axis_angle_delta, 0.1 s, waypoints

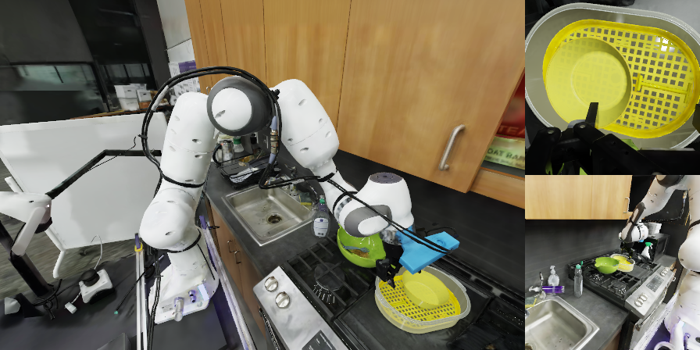R 538 -356 183, 22 -24 -94, -95 17 -26, 88. Camera 3 -529 763, 40 79 -46, 88 -47 -5

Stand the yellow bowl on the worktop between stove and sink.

position: 0.4 0.0 -0.1; rotation: -0.41 -0.90 0.19 0.8; gripper: 8.8
